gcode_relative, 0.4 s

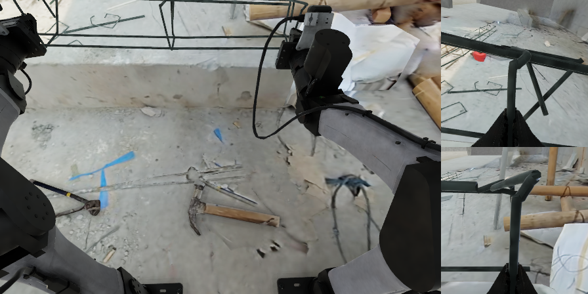R 552 -165 287, 100 1 -7, 0 -100 -3, 5. L 561 431 316, 100 -4 -6, -3 -98 18, 5. Camera 68 35 641, 46 -4 -89, -4 -100 2

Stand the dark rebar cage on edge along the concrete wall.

T1 G91 G1 X-0.8 Y-0.6 Z-9.6 A-0.2 B0.8 C-0.2 S0.0
T2 G91 G1 X0.9 Y-1.8 Z-24.5 A-1.5 B2.6 C-0.9 S0.0
